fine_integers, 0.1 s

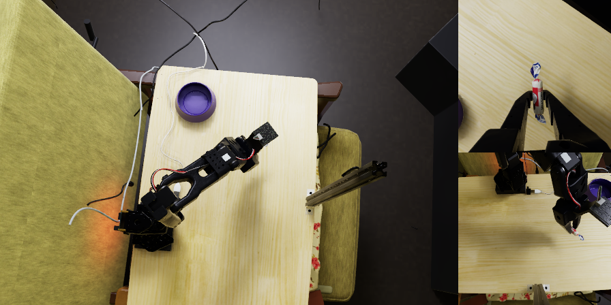R 178 -172 62, 27 -32 -91, -76 -65 0, 11. Camera -33 -149 1069, 19 2 -98, 9 -100 0
17778,-17220,6220,26325,-12169,5805,1104

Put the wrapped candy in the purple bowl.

22417,-13474,6648,27327,-9555,7072,0
